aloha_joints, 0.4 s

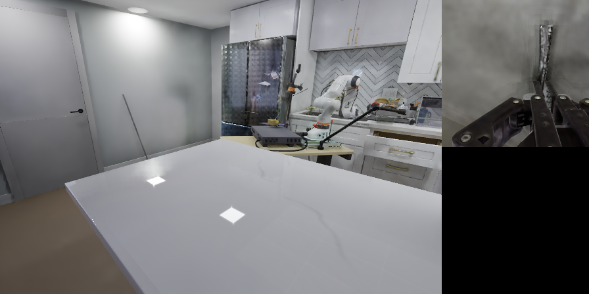R joints 18 36 5 -121 -27 145 149, 482 181 -216, -7 -24 -97, 98 -21 -2, 8. Camera -1255 -1826 404, 13 94 -31, 99 -14 0
[0.310, 0.620, 0.093, -2.109, -0.476, 2.529, 2.594, 0.09]

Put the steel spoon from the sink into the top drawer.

[0.280, 0.373, 0.168, -2.158, -0.403, 2.327, 2.479, 0.00]
